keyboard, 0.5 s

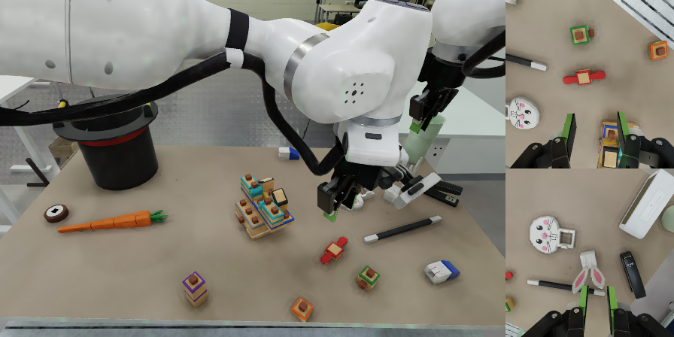R 414 338 602, -1 100 7, 88 -2 47, 22. L 172 395 374, 1 100 2, -78 1 -63, 49. Camera 562, 1 62 78, 100 -1 0

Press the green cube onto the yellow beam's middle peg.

R> f1 x1 L> d35 f30 s22 k1 q1
